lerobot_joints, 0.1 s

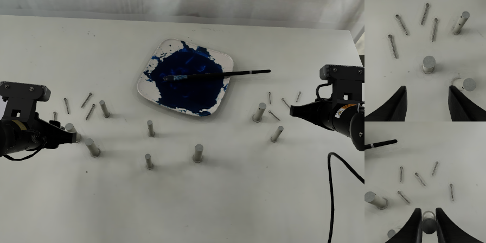R joints -8 80 -44 -4 18 6, 363 -307 150, 65 -4 -76, -6 -100 0, 13. L joints -1 76 -37 -12 26 12, 300 279 134, 51 -6 -86, -10 -99 1, 39. Camera 4 0 716, 49 -1 -87, 2 -100 2
{"right_j1.pos": -7.9, "right_j2.pos": 80.4, "right_j3.pos": -44.4, "right_j4.pos": -3.6, "right_j5.pos": 18.1, "right_j6.pos": 6.4, "right_grip.pos": 13, "left_j1.pos": -1.5, "left_j2.pos": 76.4, "left_j3.pos": -36.9, "left_j4.pos": -12.3, "left_j5.pos": 26.4, "left_j6.pos": 11.5, "left_grip.pos": 39}

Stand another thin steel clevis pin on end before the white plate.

{"right_j1.pos": -3.0, "right_j2.pos": 76.1, "right_j3.pos": -43.9, "right_j4.pos": -3.8, "right_j5.pos": 18.6, "right_j6.pos": 7.4, "right_grip.pos": 0, "left_j1.pos": -9.1, "left_j2.pos": 79.8, "left_j3.pos": -37.5, "left_j4.pos": -7.4, "left_j5.pos": 25.7, "left_j6.pos": 2.7, "left_grip.pos": 40}
